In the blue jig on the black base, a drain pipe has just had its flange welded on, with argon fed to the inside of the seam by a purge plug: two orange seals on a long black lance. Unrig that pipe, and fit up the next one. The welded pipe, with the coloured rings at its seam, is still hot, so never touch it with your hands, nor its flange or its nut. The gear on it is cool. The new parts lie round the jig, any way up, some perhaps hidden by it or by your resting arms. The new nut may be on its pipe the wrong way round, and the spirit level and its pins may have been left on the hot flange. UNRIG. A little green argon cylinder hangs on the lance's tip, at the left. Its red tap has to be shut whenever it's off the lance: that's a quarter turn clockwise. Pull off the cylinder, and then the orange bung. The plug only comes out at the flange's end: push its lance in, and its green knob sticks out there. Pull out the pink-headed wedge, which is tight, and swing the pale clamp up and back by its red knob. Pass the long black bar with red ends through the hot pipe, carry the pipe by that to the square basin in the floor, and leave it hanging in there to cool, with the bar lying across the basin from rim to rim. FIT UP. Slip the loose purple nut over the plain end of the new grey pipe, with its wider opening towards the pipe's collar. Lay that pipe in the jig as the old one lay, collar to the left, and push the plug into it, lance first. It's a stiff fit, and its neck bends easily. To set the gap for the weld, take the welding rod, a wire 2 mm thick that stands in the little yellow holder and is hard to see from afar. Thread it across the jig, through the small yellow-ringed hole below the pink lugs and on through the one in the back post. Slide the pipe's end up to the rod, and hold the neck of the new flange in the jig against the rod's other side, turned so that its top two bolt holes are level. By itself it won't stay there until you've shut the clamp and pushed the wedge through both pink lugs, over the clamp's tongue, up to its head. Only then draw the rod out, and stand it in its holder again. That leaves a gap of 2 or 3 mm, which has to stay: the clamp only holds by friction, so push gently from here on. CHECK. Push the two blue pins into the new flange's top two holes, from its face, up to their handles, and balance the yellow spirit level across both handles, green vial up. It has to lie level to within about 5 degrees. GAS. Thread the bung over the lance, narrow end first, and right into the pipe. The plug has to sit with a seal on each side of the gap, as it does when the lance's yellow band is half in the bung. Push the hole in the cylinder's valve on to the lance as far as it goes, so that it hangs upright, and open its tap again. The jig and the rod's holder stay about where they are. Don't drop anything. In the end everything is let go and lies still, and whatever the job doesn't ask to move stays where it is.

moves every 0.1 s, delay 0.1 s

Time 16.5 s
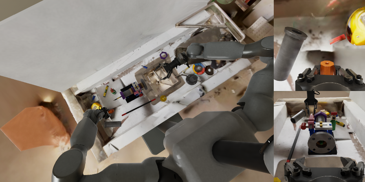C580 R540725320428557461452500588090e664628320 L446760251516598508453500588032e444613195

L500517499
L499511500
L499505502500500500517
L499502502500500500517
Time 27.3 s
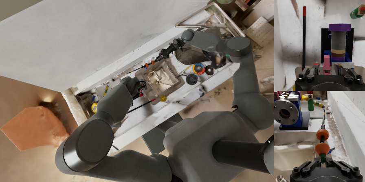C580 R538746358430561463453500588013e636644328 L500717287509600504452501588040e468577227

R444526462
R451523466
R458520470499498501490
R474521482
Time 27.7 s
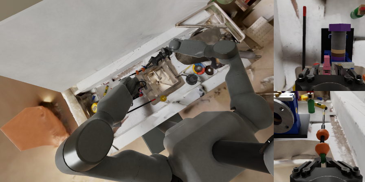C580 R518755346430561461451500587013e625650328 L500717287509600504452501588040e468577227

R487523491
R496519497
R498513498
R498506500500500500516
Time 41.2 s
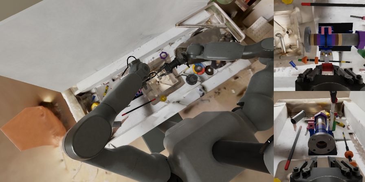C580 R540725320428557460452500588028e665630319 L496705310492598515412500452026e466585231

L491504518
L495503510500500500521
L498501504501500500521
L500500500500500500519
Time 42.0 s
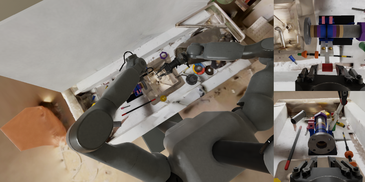C580 R540725320428557460452500588028e665630319 L493706316492598516412500452046e466587234

hold
hold
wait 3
R500500489502500494500 L500489498
R501499477504500489500 L501479496500501500500
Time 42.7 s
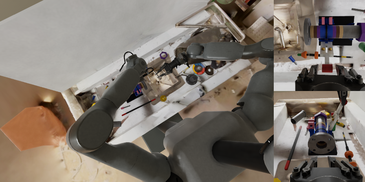C580 R540725320428557460452500588028e665630319 L493706315491598515412500452046e466587234

R499493470504498489500 L499482496501504500500
R500494473504498490500 L496491494501507500500
R499495475504499490500 L495495492500507499500
R499495473504499489500 L495495492500507499500
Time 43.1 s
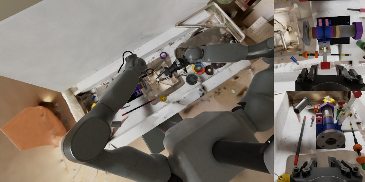C580 R541725311439571464453504588028e666627319 L493700314492598517410500457046e465584230

R499496461506498485500 L488498486501515500492
R499496451507498480500 L482502479501522499492
R496498454506496484500 L483507479500518499492
R494502466505496489500e455480516 L489508484500514499500e492502481
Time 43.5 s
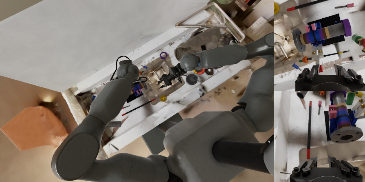C580 R543726297460587472456508589028e657621323 L487699308497598520402501480039e459585219

R498508474503498490500e450470514 L493509486500513499500e497497486
R501509475504497489500 L488508486500512500500
R501514481504497490500 L488509486500512500500
R499518484503497493500e452483504 L490512486500512499500e497500487
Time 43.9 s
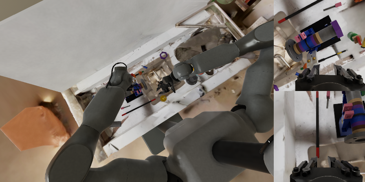C580 R542728287472593475457511589028e641613328 L483701304501598521400501498036e456587212

R500521488503499493500e456490503 L492512486500512499500e501494491
R500521489503499493500 L487511485500512500500
R499524490502499495500 L488511486500512499500
R498527492501499496500e462499499 L489513486500512499500e502494495
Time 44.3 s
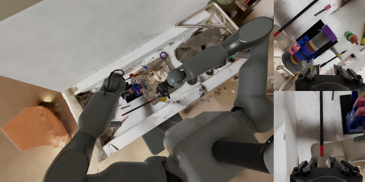C580 R542736282483596479456511589028e622609330 L479706298506597522402501520036e454587207

R498528493500499496500e459496497 L489514486500512499500e508486502
R499528498502499496500 L485512486500512501500
R499523498502499497500 L485513486500512501500
R500518495e471496494 L487513487500512500500e505492504
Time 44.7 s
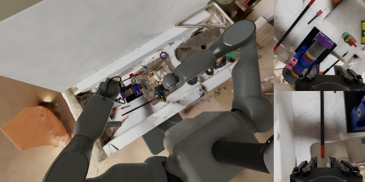C580 R541746280487597481456512589028e610611329 L476710294510597521407502536036e454585205

R499516496e469490492 L487513487500511499500e507490507
R501515501502499498500 L484512487500512501500
R500509501 L480517482500517500500
R500504500e483490493 L479522477501523499500
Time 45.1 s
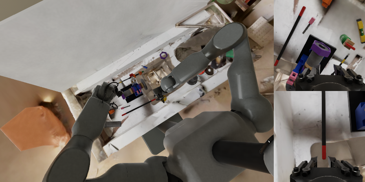C580 R541752278489598481456512589028e600609327 L471716288515597520418501557036e456584206

Re483485492 L474527474500524500500
R500500503 L475526474500523500500
L478522479500519500500
L481519481500516500500
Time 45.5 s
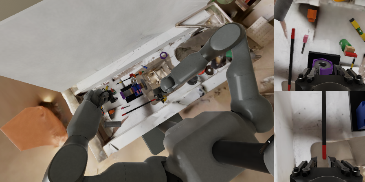C580 R541753278489598481456512589028e596607325 L464724280521596515441500580036e454587206

Re493495496 L489510490500508500500
Re493495497 L494504495
L498501498
L499501498
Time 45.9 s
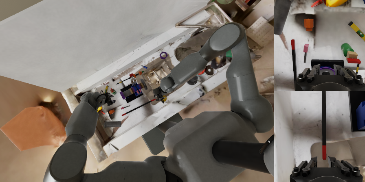C580 R541753278489598481456512589028e595605325 L459728276523596513452500588036e452590207

L499501498
L499501499
L499501499
L499501499
L499501499
L499501498
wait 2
R500511500
R499522500
R501529499
R501529498
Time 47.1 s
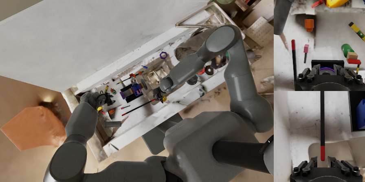C580 R540758279489598481456512589028e593609325 L459728276523596513452500588036e452590207

R501521498
R500513498
R500507499500500500487e503511502
R500504499500500500487e504509503
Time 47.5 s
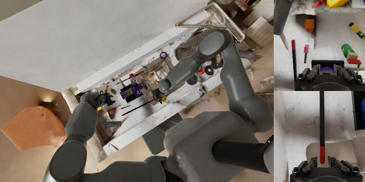C580 R540765278489598481456512589028e590615325 L459728276523596513452500588036e452590207

R500502499500501500476
R499501500500500500482
R500500500500500500489
R500500500500500500489
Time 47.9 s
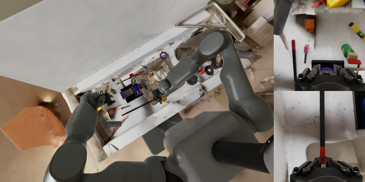C580 R540766278490598481456513589013e591617325 L459728276523596512452500588036e452590207

R500500500500500500489
R500489500
R500477500
R498463505
R496455511
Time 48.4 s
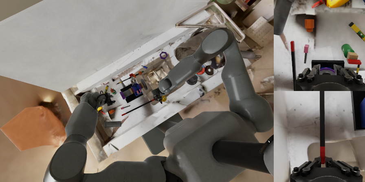C580 R541760278490598481456513589013e593612325 L459728276523596512452500588036e452590207

R497452518
R499452521
R510463527e523457490
R518473531e523461489
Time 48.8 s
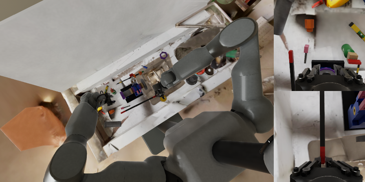C580 R541745283491598480456514589013e600599324 L459728276523596512452500588036e452590207

R536486539
R543492542
R550498542502500501490
R551500541503499502490
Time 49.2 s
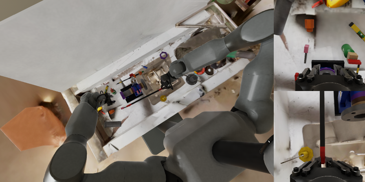C580 R555738300490598482454512588013e614587321 L459728276523596512452500588036e452590207

R555501538502498501490
R555501538502498501490
R554502538503498502490
R553502540503499502490e552503491
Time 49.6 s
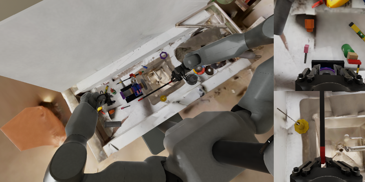C580 R576738315488598484449508586013e631584319 L459728276523596512452500588036e452590207

R553502538503499502490e554507490
R550502539503499503490
R542502533503499502490
R533502531e537513491
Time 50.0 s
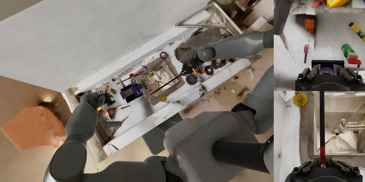C580 R597739330486598488445503584013e648585316 L459728276523596512452500588036e452590207

R513501527501501501490e529518497
R495501527501504502490
R481501524501504501490
R475502521501504500490e489512511
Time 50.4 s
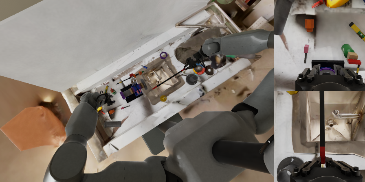C580 R602739340486598490447501585013e656589315 L459728276523596512452500588036e452590207

R473501518500503500490e488512511
R474501515500503501490
R486501510
R495501503
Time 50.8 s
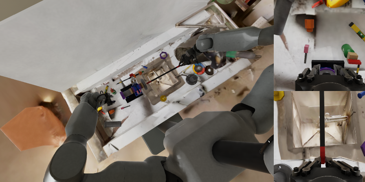C580 R592739348485598491452500588013e651593319 L459728276523596512452500588036e452590207

hold
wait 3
R493499497
R487498494
R475499485
